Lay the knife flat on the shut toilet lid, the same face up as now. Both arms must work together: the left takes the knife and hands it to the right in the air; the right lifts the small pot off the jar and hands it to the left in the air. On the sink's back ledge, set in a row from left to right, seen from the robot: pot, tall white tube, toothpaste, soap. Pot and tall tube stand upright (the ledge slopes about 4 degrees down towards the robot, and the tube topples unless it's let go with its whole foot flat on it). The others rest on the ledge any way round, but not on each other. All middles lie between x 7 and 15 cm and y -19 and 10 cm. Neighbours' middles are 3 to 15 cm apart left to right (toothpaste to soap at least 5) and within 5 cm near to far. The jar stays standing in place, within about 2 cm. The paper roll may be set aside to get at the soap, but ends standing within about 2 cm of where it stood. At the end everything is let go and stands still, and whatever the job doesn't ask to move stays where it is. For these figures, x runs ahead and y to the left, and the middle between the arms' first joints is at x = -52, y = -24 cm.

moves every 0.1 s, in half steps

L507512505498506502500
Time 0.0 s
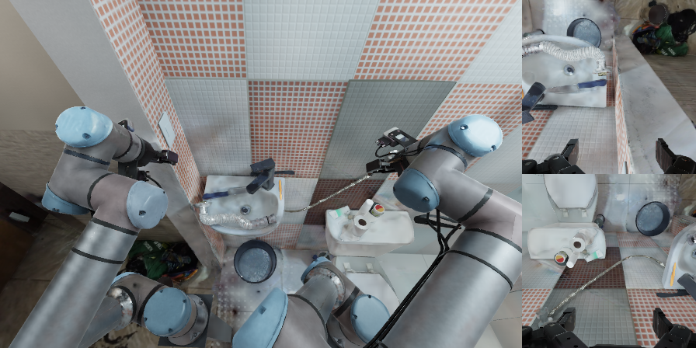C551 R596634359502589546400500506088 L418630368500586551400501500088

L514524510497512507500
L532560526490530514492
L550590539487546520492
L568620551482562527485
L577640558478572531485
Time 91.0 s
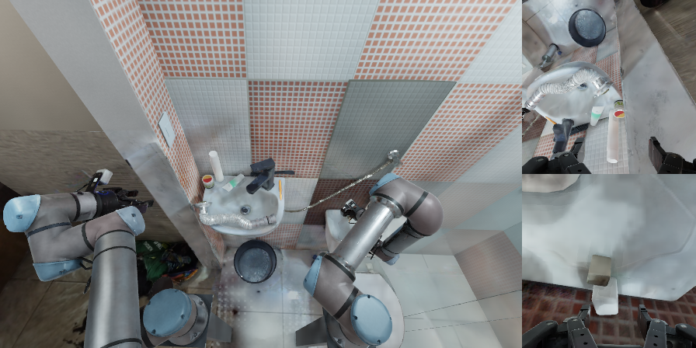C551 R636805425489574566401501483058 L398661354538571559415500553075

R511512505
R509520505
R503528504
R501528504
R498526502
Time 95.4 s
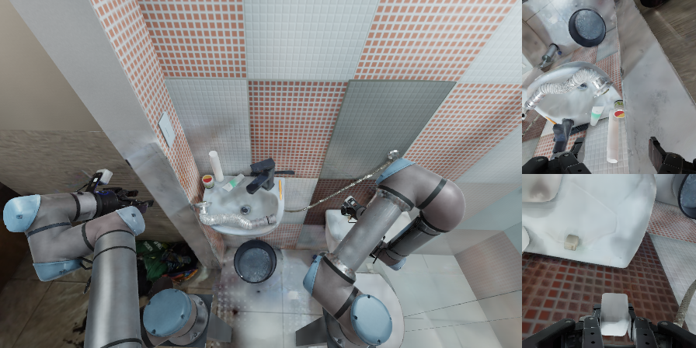C551 R621772410489574566401500484031 L398661354538571559415500553075

R389322405504514501490
R382326410504518501490
R371332416507526503490
R363336419507532505490
R356340424507538507490
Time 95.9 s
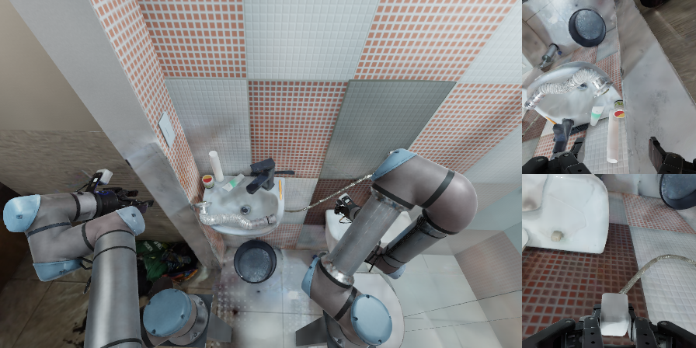C551 R603747396495573568400499494031 L398661354538571559415500553075

R350342427509542509490
R348344429509546509490
R346344429509548509490
R344344430511548508490
R344346430511550508490
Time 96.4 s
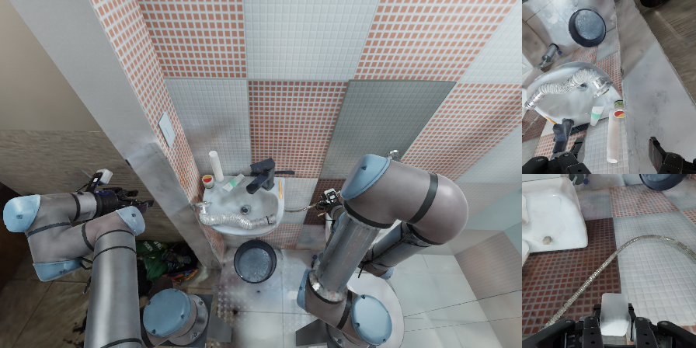C551 R580724386509570570402494518031 L398661354538571559415500553075

R341350432511550508490
R339356436511550508490
R333368449511550508490
R327376462511550508490
R317392478513550508490
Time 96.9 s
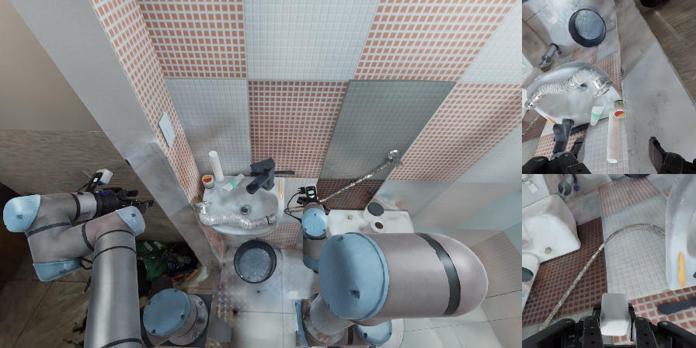C551 R555705379524568569410489542031 L398661354538571559415500553075

R309406493513550508490
R299424511513552508490
R291438524513552508490
R285454535511552508490
R280462542511552508490
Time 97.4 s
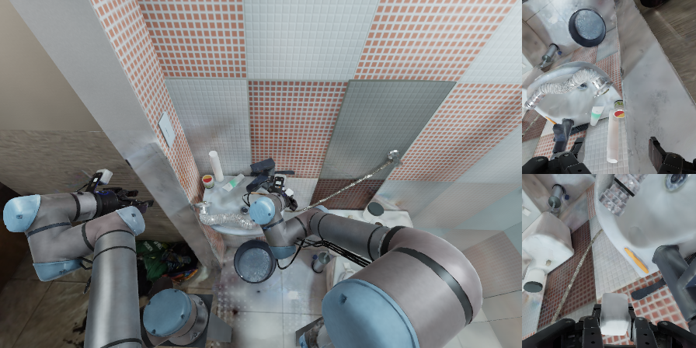C551 R526694381539566564425482564031 L398661354538571559415500553075

R278466546511552508490
R278470546511552508490
R281474548511550508490
R285476549511550508490
R308492558511544506490
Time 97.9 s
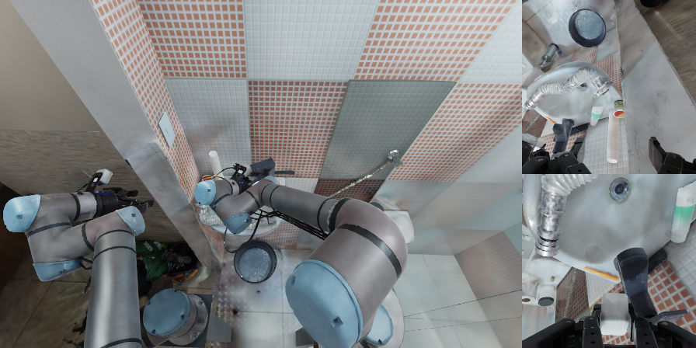C551 R493691389552566555446475581031 L398661354538571559415500553075

R332506565509540507490
R376536577507532505490
R410560588505524503490
R450584598504516501490
R479600606502508502490
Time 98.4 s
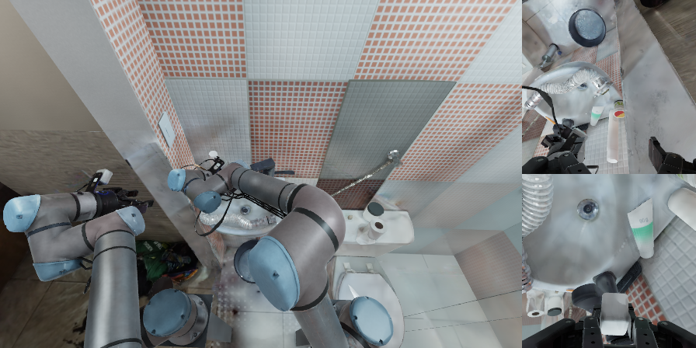C551 R474696400558565548460471587031 L398661354538571559415500553075

R504608611
R518608609
R529604603
R534600596
R538592583
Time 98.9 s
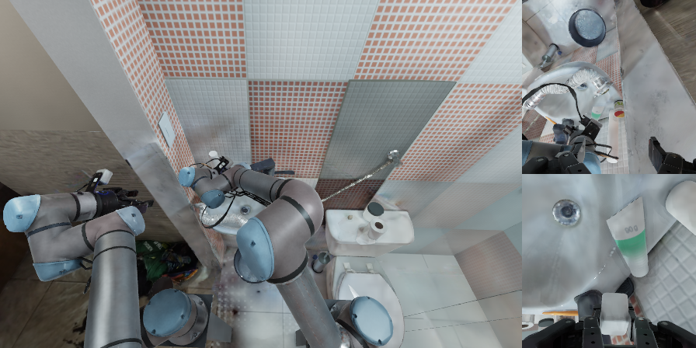C551 R476712416559565548461471587031 L398661354538571559415500553075

R539584573
R537574557
R533566546
R529556532
R527550520
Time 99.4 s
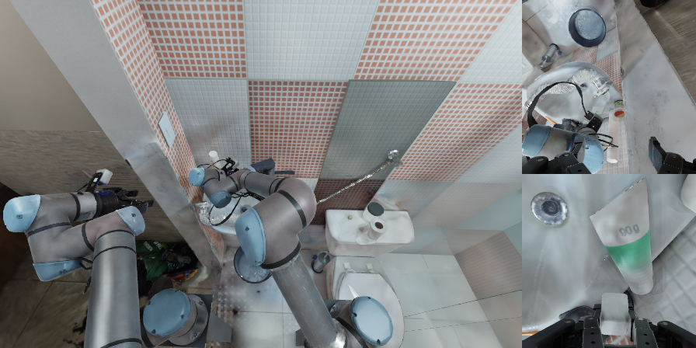C551 R481723424559565548461471587031 L398661354538571559415500553075

R524546513
R523542507
R519534505
R517528504
R512518502
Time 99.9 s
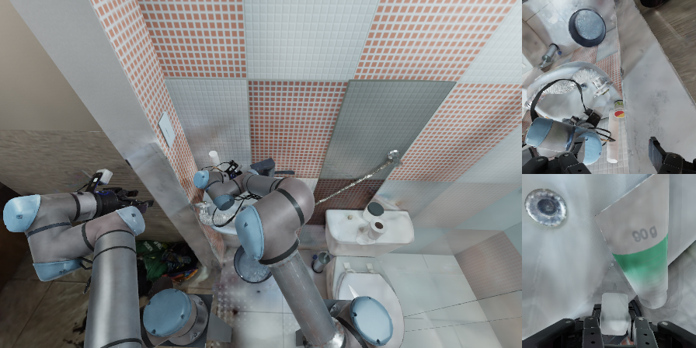C551 R484729425559565548461471587031 L398661354538571559415500553075

R508512501
R506506501
R504504499
hold
hold
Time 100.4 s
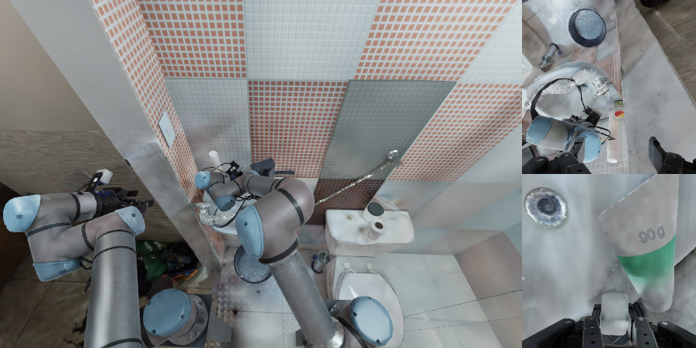C551 R485730425559565548461471587031 L398661354538571559415500553075

hold
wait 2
R498498500500500500514
R498498500500500500512
R498498500500500500512
R498498500500500500512
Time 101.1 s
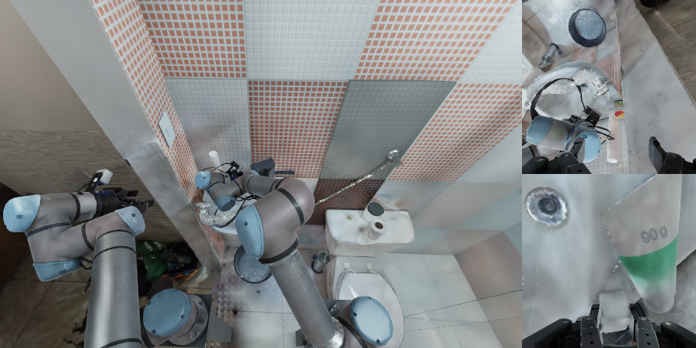C551 R485730425559565548461471587039 L398661354538571559415500553075

R496492501500500500506
R492484501
R482464499
R473444494
R463422479
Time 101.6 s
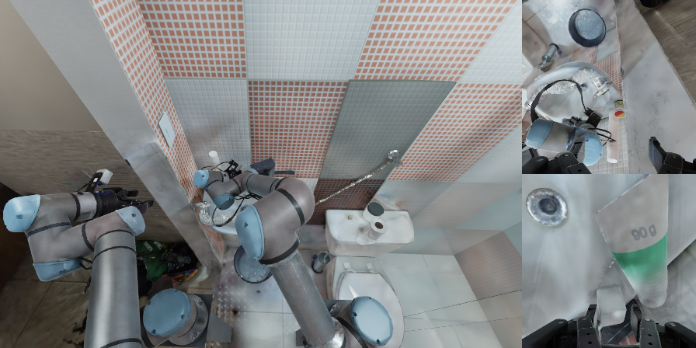C551 R483727425559565548461471588042 L398661354538571559415500553075

R456410464
R454402446
R451396430
R460410435
R467424442
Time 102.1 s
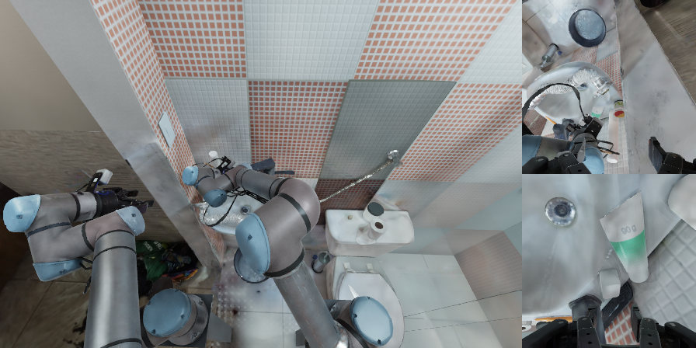C551 R477714418559565548461471588042 L398661354538571559415500553075

R478448461
R486468476
R492482487
R495490493
R497494496
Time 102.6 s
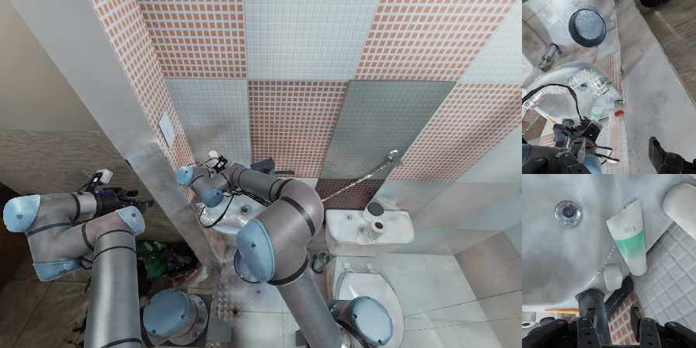C551 R474709413559565548461471587042 L398661354538571559415500553075

hold
hold
hold
R502502502
R502502502
R502504502
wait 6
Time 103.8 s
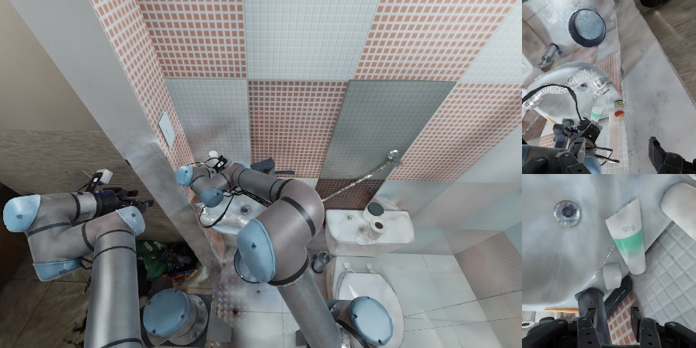C551 R474709414559565548461471587042 L398661354538571559415500553075

hold
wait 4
R496486486
R492474473
R483442436
R474410403
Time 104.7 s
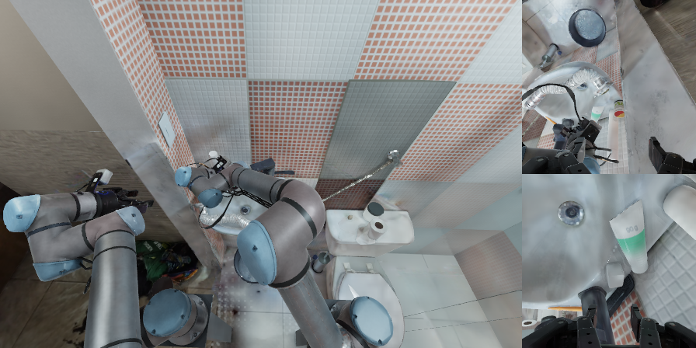C551 R474706410559565548461471588042 L398661354538571559415500553075

R485394383500498500500
R499388371498494500500
R541406381492488501500
R582426393488480504500
R631454412484472504504
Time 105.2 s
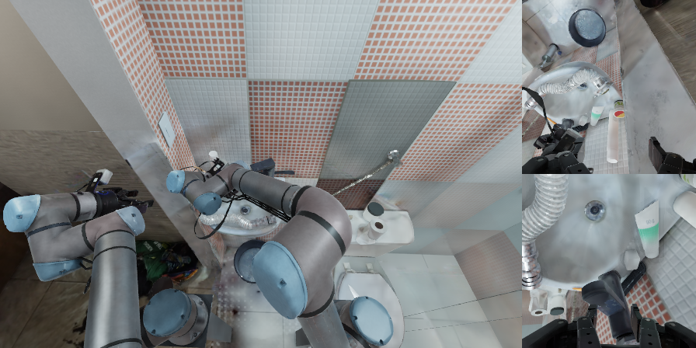C551 R476693393557567548457474587042 L398661354538571559415500553075

R668478429480466505500
R696494443479462505506
R711504449476460503506
R719508452476458503505
R721510452476458503505
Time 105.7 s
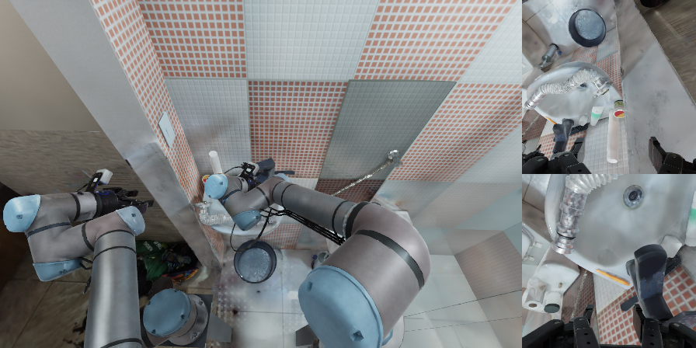C551 R505691385546574549442483580048 L398661354538571559415500553075

R722514454476458503500
R722516456477458505500
R721524460479458505500
R719530464479458505500
R716540471480460503500
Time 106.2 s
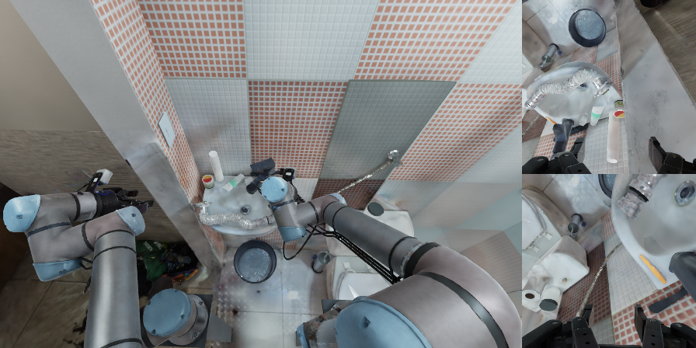C551 R539695379533581548427491567051 L398661354538571559415500553075

R713550475480460503500
R710562484480462503500
R709570490480464503500
R709578494482464503500
R708584498482464503500
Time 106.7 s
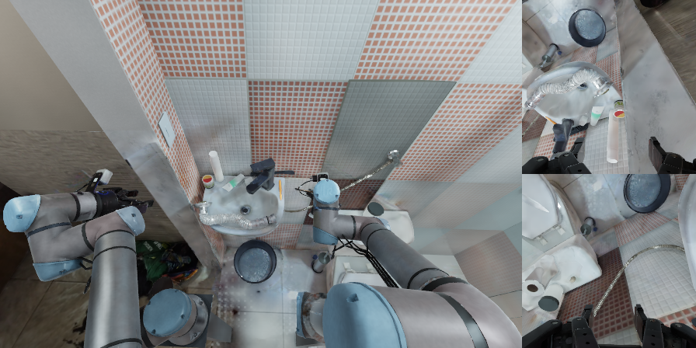C551 R571705377523587543415496552051 L398661354538571559415500553075

R708588500482466503500
R708592500482466503500
R710592500480466503500
R710592500480466505500
R710592500480466505500
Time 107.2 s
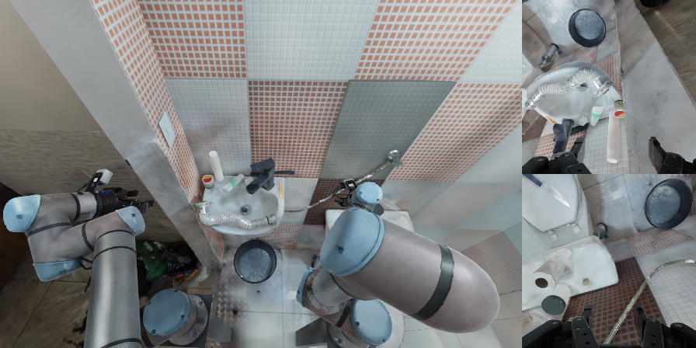C551 R602719377514592537407499537051 L398661354538571559415500553075

R712592502482466505500
R712592502482466503500
R712594502482466503500
R708596502482466503500
R706598502480466503500
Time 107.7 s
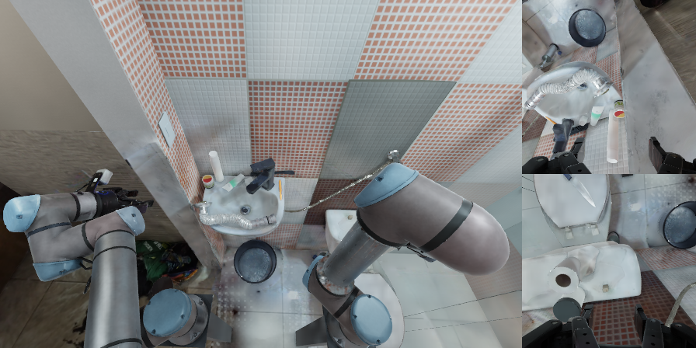C551 R633733377506595529402501520051 L398661354538571559415500553075

R693604504482470503500
R683610508484474502500
R664620513488478502500
R648628515490482501500
R626638520492488501500
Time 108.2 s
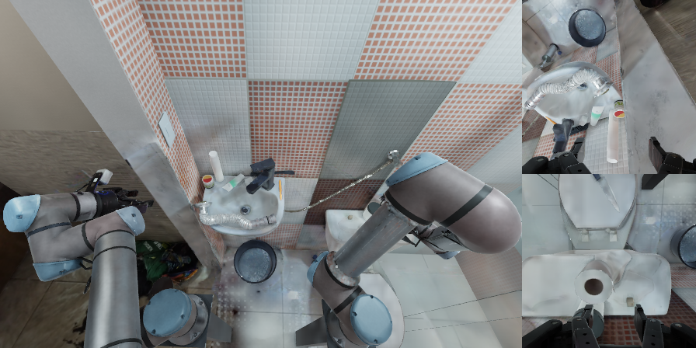C551 R659749379501597522400500507051 L398661354538571559415500553075

R611646524496492501500
R595648529
R585650530
R567626527
R554604523
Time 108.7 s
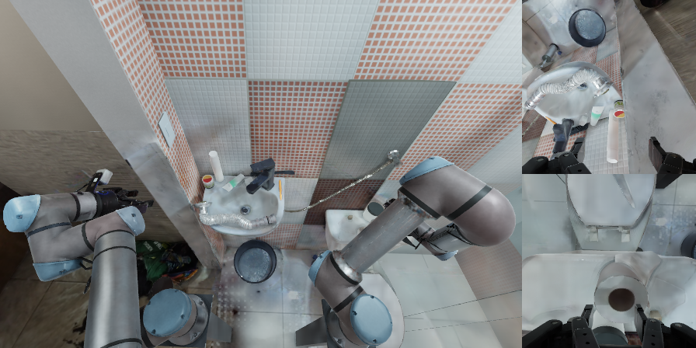C551 R673771383500598521400500504051 L398661354538571559415500553075

R535568515
R522542509
R513522504
R508510503
R506504501
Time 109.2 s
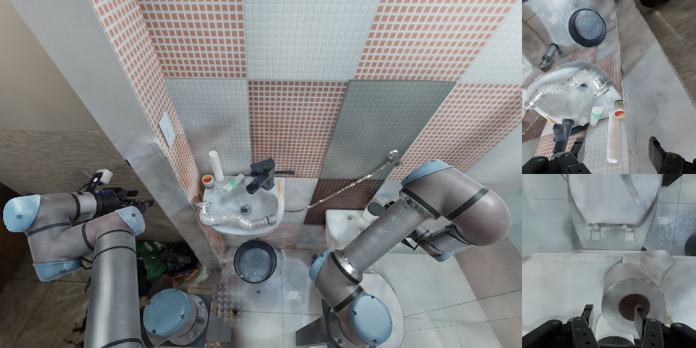C551 R676778384500598521400500504051 L398661354538571559415500553075

R504500501
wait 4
R500506502
R500512502
R499532506
R499550510
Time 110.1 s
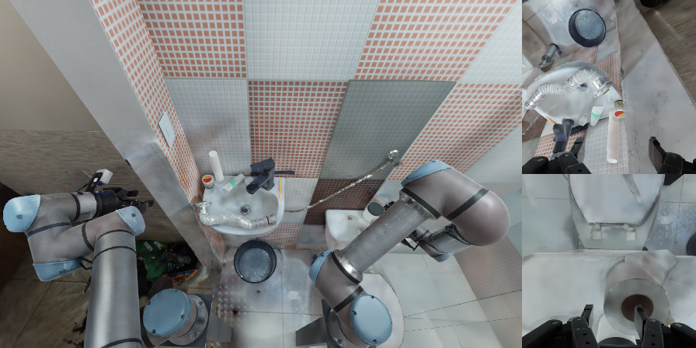C551 R677779385501598521400500504051 L398661354538571559415500553075

R498564514
R498574516
R496572517
R498566514
R497552510
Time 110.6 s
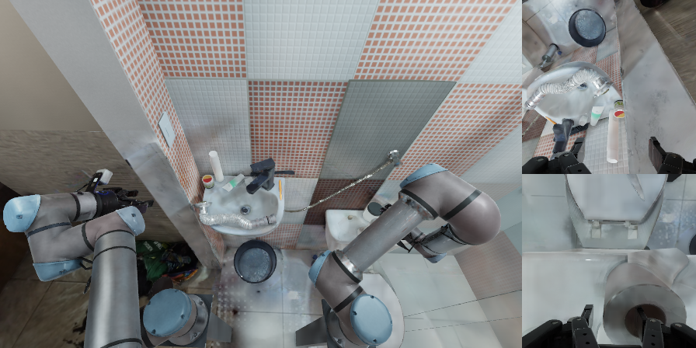C551 R677789387501598521400500504051 L398661354538571559415500553075

R497540508
R497526505498498500460
R496516503498498500460
R496508503498500500460
R496504501
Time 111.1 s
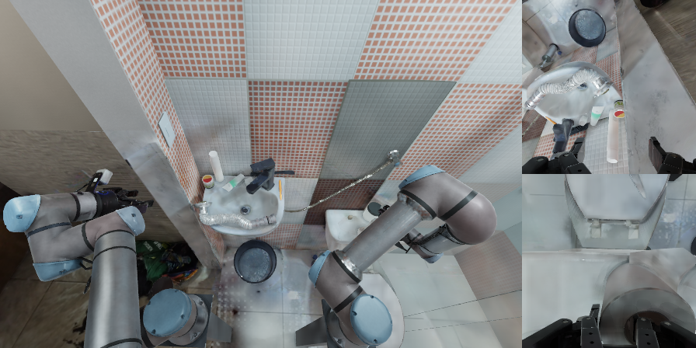C551 R677793388501598521400500504034 L398661354538571559415500553075

R496504501500500500465
R496502501500500500469
R496502501500500500470
R498502500500500500470
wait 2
R498494498
R498486498
R492472499
R486458500
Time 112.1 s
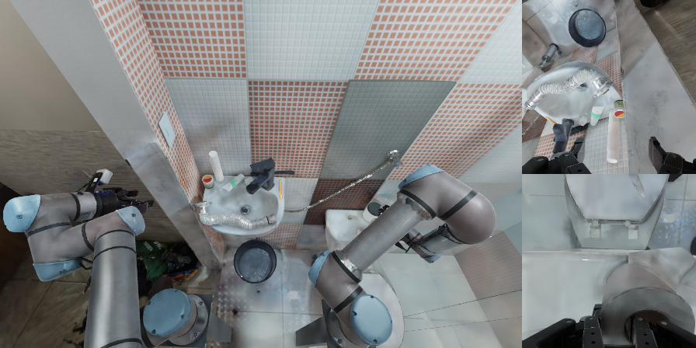C551 R676792387501598521400500504030 L398661354538571559415500553075

R457456508
R431460514
R404470518
R386480523
R388490522
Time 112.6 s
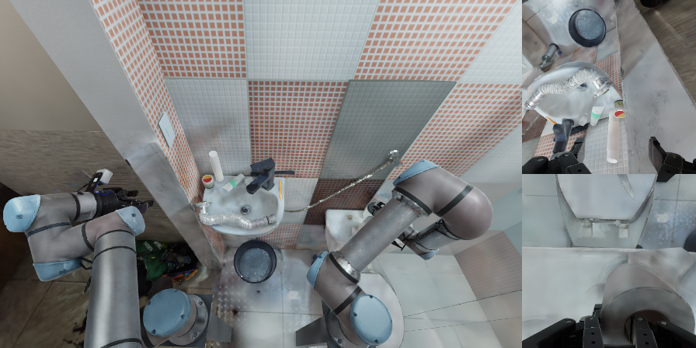C551 R665788389501598521400500504030 L398661354538571559415500553075

R398498521
R421508515
R445516510
R467522507
R480528503
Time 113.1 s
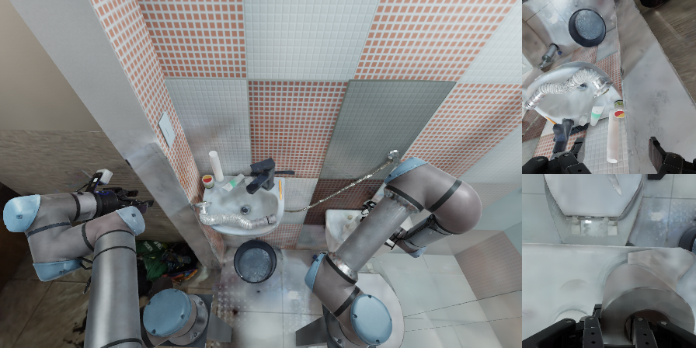C551 R654789392501598521400500504030 L398661354538571559415500553075

R490526501
R494522501
R498514502
R500508502
hold
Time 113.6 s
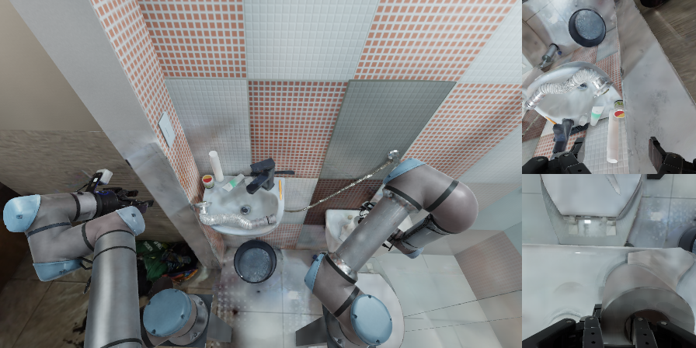C551 R653793392501598521400500504030 L398661354538571559415500553075

hold
hold
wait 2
R500498500500500500525
R500498500500500500525
R500498500500500500525
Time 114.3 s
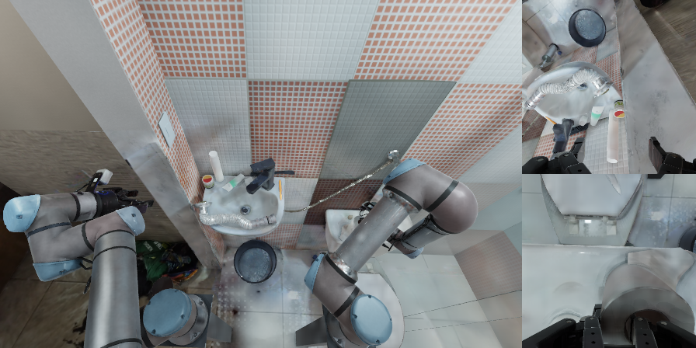C551 R653793392501598521400500504034 L398661354538571559415500553075

R500498500500500500525
R500488498500500500517
R499478494
R500450488
R500424484
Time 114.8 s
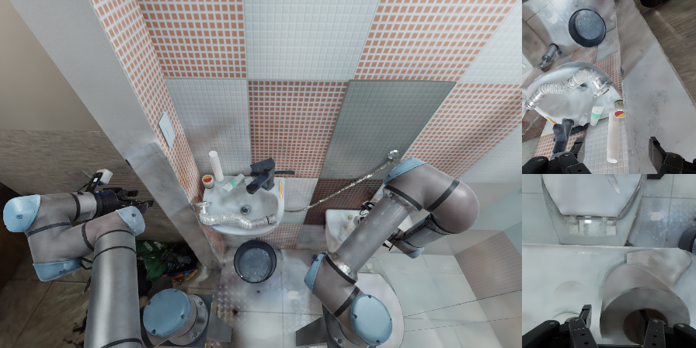C551 R653790391501598521400500504055 L398661354538571559415500553075

R501402478
R502386475
R502380473
R500378472
R501396476
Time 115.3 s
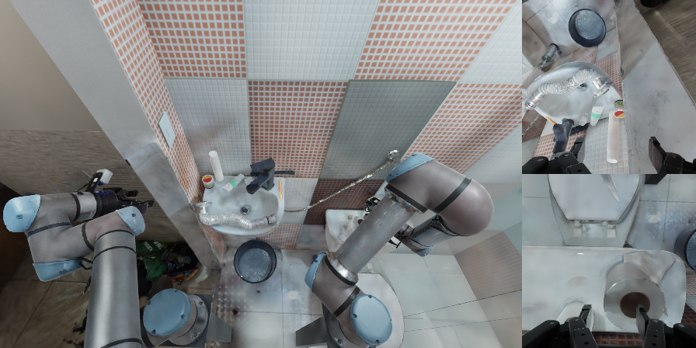C551 R653774388501598521400500504055 L398661354538571559415500553075

R499416480
R500444486
R501466492
R501482494
R501492496
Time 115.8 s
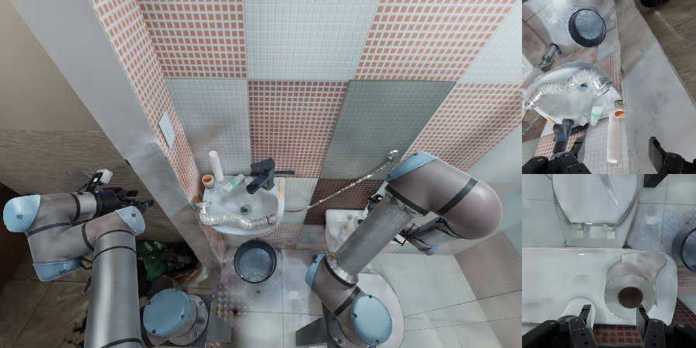C551 R653765386501598521400500504055 L398661354538571559415500553075

R500496498
hold
hold
hold
hold
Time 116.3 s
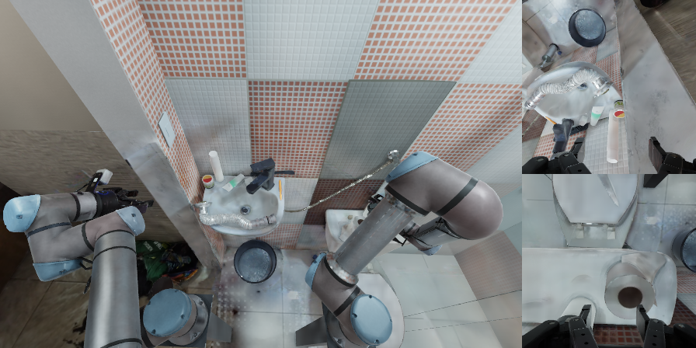C551 R653765386501598521400500504055 L398661354538571559415500553075

hold
hold
hold
hold
hold
